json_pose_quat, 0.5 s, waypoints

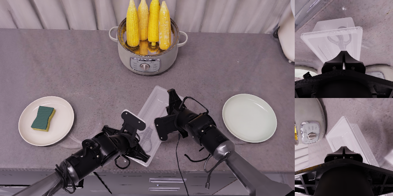R 398 -91 100, 62 27 -73, -67 -30 -68, 0. L 284 32 97, 41 -27 -87, 58 81 2, 0. Camera 16 -8 856, 49 -1 -87, 0 -100 1
{"right": {"position": [0.398, -0.091, 0.100], "rotation": [0.304, -0.781, 0.506, -0.203], "gripper": 0.000}, "left": {"position": [0.284, 0.032, 0.097], "rotation": [0.245, 0.300, 0.920, -0.067], "gripper": 0.000}}

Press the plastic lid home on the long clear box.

{"right": {"position": [0.467, -0.091, 0.083], "rotation": [0.291, -0.767, 0.534, -0.207]}, "left": {"position": [0.349, 0.032, 0.087], "rotation": [0.246, 0.271, 0.928, -0.070]}}
